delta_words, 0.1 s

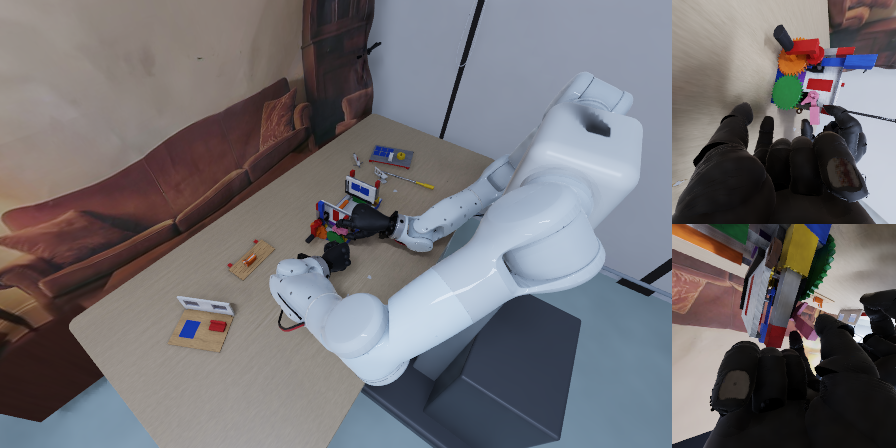R 22 735 627, -79 55 -27, 61 66 -44, 32, tips 5 -129 190, 5 -168 193, -6 -136 119, 4 -135 105, 26 -135 103. L -8 792 554, -15 90 42, 85 -10 52, 27, tips 16 134 191, 19 172 188, -2 143 106, 14 142 90, 40 133 86. Camera 843, 0 75 67, 100 0 0

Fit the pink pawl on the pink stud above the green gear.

R down 7 away 4 tipnear 1 open 6t499501500i500499501 L tipaway 0 open 3i500500500l500500500
